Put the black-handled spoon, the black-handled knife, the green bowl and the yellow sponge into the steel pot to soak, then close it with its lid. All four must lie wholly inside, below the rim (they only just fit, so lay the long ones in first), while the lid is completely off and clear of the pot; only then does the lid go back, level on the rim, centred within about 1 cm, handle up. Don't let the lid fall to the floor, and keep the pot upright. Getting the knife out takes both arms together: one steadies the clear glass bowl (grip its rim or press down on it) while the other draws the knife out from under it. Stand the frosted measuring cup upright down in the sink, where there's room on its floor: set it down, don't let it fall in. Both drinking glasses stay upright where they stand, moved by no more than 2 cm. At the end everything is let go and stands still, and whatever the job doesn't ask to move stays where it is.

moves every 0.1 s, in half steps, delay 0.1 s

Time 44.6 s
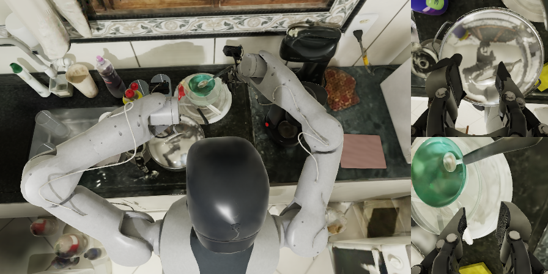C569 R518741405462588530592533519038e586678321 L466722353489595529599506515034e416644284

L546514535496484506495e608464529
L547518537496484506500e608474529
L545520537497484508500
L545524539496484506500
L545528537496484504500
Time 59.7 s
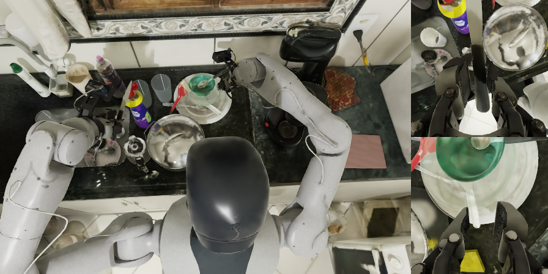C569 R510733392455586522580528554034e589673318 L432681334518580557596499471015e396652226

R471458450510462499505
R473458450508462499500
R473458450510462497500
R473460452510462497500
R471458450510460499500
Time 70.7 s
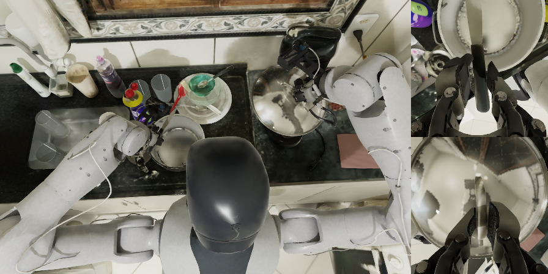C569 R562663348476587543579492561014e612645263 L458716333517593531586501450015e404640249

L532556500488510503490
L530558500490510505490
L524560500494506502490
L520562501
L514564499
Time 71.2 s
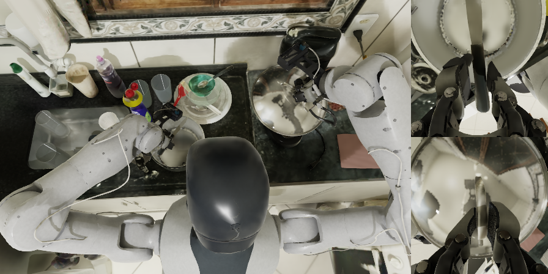C569 R562663348476587543579492561014e612645263 L464732333517596524583499445015e409637262

L510564497
L506564498
L502566498e495518546
L500566496e493520549
L504566496
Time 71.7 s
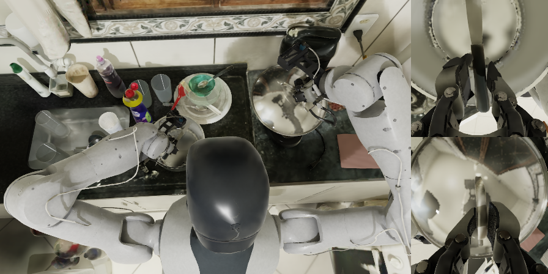C569 R562663348476587543579492561014e612645263 L465746333516596524583500445015e410639271

L502566498
L500566496
L500560496
L500554496
L500544498
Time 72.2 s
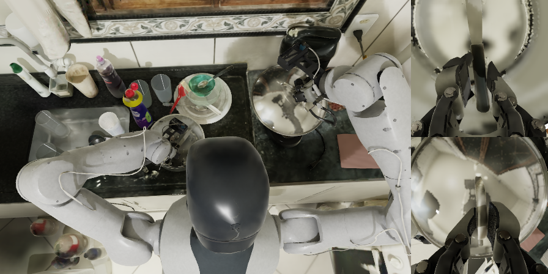C569 R562663348476587543579492561014e612645263 L465760333517596524583499445015e411644281

L500536498
L500532500
L500530502
L500518502500500500515e495516516
L498508500500500502515e492510507
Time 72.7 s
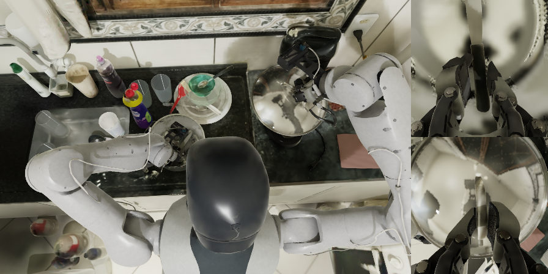C569 R562663348476587543579492561014e612645263 L465768333516596524583499444022e412647286

L500500500500500500512
hold
hold
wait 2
L500484498
L500466500
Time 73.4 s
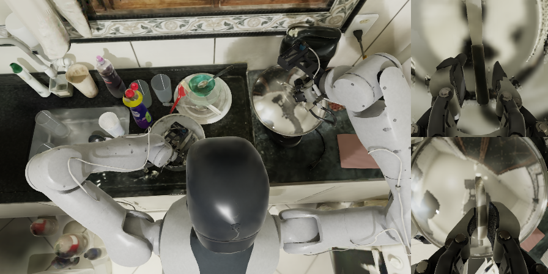C569 R562663348476587543579492561014e612645263 L465767332516596523583499444029e411646285

L502432504
L502410504
L511398521506500498505
L518398535510498495505
L530408558517498491506e488496475
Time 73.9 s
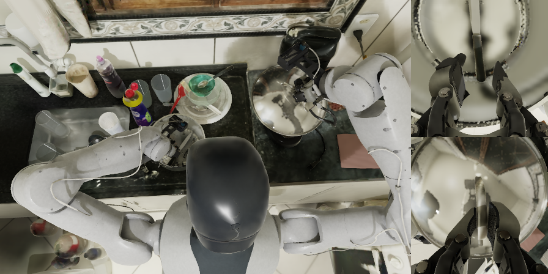C569 R562663348476587543579492561014e612645263 L468745336518595526583499445033e409642275

L539422572523496486500e487506493
L541436575525496484500
L545442575523496484500
L534456562517498489500
L527468546513498491500
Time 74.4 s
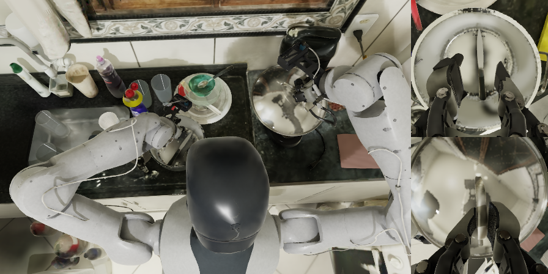C569 R562663348476587543579492561014e612645263 L476732352526587541585500447036e408642274

L514484523508498495500
L507492510
L502496506
L502496506
L502496504
L502496504
L502498504
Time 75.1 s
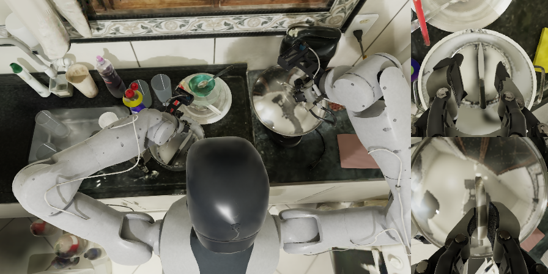C569 R562663348476587543579492561014e612645263 L477730354527586544585500447036e409642276

hold
hold
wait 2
L513500517506506502500
L524500532512510503500
L533502544514514505500
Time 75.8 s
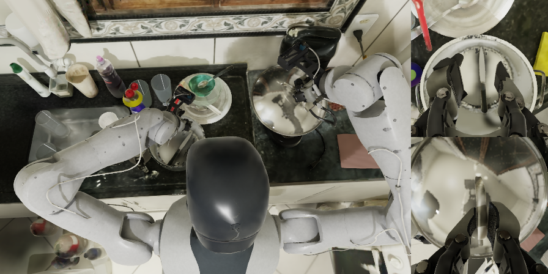C569 R562663348476587543579492561014e612645263 L480729358528584547583503445036e412642278

L535504550517516507500
L538504552519516507500
L537504550517514507500
L537504550517514507500
L540502551517516507500
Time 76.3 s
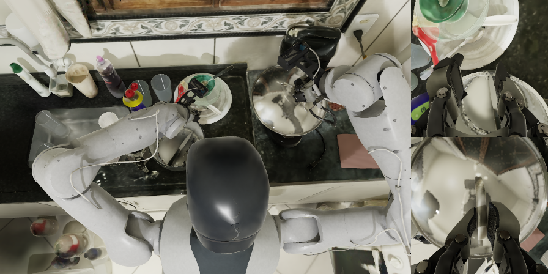C569 R562663348476587543579492561014e612645263 L489729372530577556575517436036e420642287

L537504550517516507500
L538504552517514507500
L537506550517514507500e529520538
L540504551517516507500e527522536
L538504552516516505500
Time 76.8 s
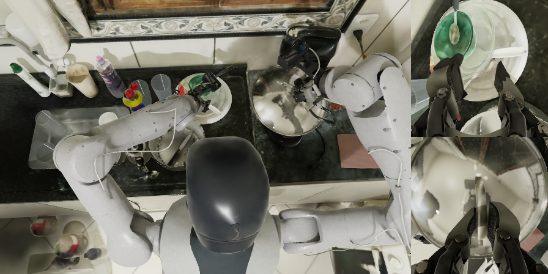C569 R562663348476587543579492561014e612645263 L499729385534570563564532431036e429645295

L538504552519516507500
L536508552517514507500
L533512550517514507500
L532512552515512507500
L530516552513512507500
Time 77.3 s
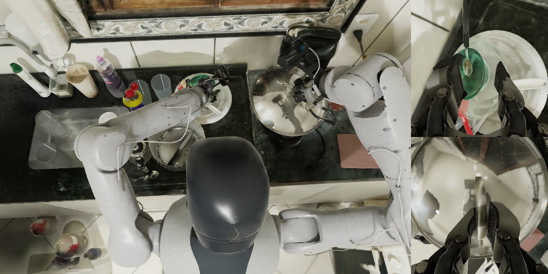C569 R562663348476587543579492561014e612645263 L508730398539561569553546429036e437651303

L530516554508506503500
L526520552
L516514533
L512514527
L512516527
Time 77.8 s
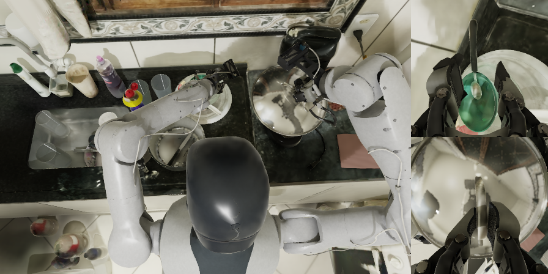C569 R562663348476587543579492561014e612645263 L515732409541558570551549429036e445657309

L512518527
L507514520
L503512516
L503512514
L501512512
